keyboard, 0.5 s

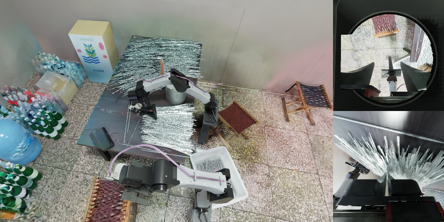R -79 1070 683, 19 87 -46, 30 40 87, 3. L -98 788 176, -47 87 12, 22 -2 98, 87. Camera 1594, 0 82 57, 100 0 0

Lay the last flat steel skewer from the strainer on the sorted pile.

R> z13
